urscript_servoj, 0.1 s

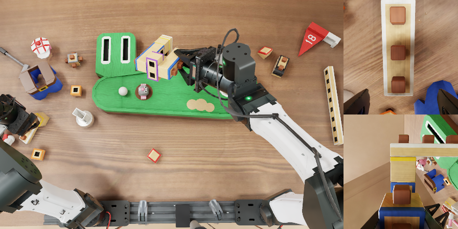R joints 24 88 54 13 -27 104, 384 7 227, 57 76 -32, -50 1 -86, 31. L joints 41 105 74 -57 11 -101, 273 454 74, 16 -12 -98, 61 80 0, 65. Camera 32 22 907, 28 1 -96, -1 -100 -1
servoj([0.4236, 1.5407, 0.9385, 0.2244, -0.4716, 1.8070]) # right
rq_move(174) # right
servoj([0.7206, 1.8240, 1.2955, -1.0009, 0.1883, -1.7572]) # left
rq_move(88) # left

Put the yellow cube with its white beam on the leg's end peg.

rq_move(207) # right
servoj([0.7303, 1.8339, 1.2429, -0.9438, 0.1884, -1.7475]) # left
rq_move(87) # left
